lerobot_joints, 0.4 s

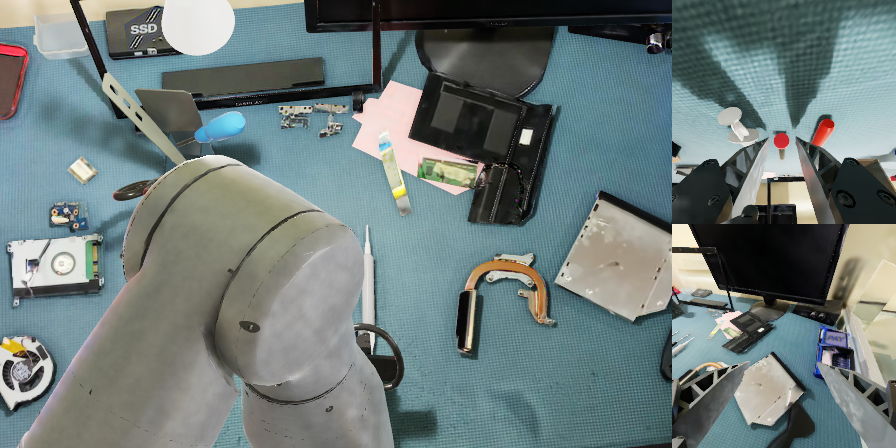R joints -15 22 -21 -111 71 0 19, 350 -400 155, 74 32 -59, 38 -93 -2, 78. L joints 165 119 -119 -119 -26 59 -16, 272 0 22, 59 0 -81, 0 100 0, 30. Camera 152 -7 958, 25 1 -97, 2 -100 0
{"right_j1.pos": -15.2, "right_j2.pos": 21.9, "right_j3.pos": -20.7, "right_j4.pos": -110.6, "right_j5.pos": 70.8, "right_j6.pos": -0.4, "right_j7.pos": 19.1, "right_grip.pos": 100, "left_j1.pos": 165.2, "left_j2.pos": 119.3, "left_j3.pos": -119.0, "left_j4.pos": -118.9, "left_j5.pos": -25.9, "left_j6.pos": 59.5, "left_j7.pos": -15.7, "left_grip.pos": 38}

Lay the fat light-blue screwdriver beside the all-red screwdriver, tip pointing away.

{"right_j1.pos": -15.2, "right_j2.pos": 21.9, "right_j3.pos": -20.7, "right_j4.pos": -110.6, "right_j5.pos": 70.8, "right_j6.pos": -0.4, "right_j7.pos": 19.1, "right_grip.pos": 100, "left_j1.pos": 164.4, "left_j2.pos": 119.3, "left_j3.pos": -119.5, "left_j4.pos": -119.6, "left_j5.pos": -26.6, "left_j6.pos": 59.5, "left_j7.pos": -15.5, "left_grip.pos": 41}
